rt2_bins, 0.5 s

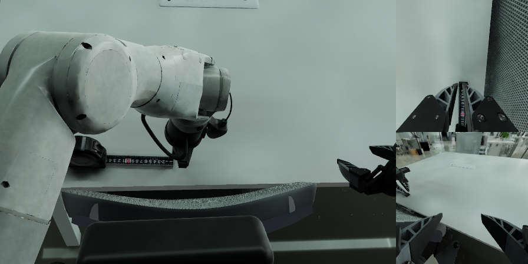R 352 -396 143, 73 33 -60, 39 -92 -2, 80. L 426 -33 41, 1 9 -100, -100 5 -1, 10. Camera -7 12 856, 51 -10 -85, -6 -99 8

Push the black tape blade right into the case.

0 128 128 128 128 128 128 0 124 122 123 128 128 128 227
